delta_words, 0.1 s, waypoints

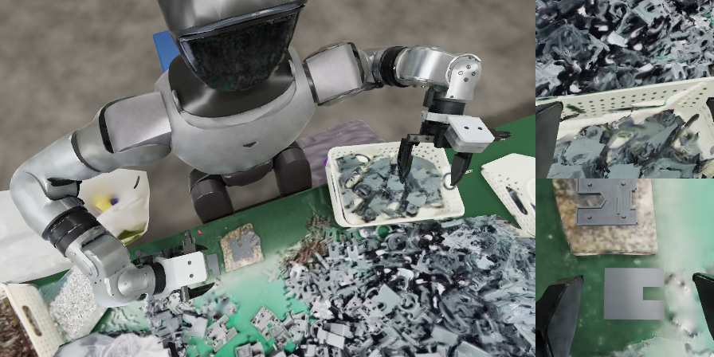R -120 609 -7, 56 82 15, 24 2 -97, 62. L 275 493 139, -7 58 -81, -100 -4 6, 81. Camera 668, 0 96 27, 100 0 0

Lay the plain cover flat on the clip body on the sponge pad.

R down 36 away 3 ccw 1 open 1 L right 0
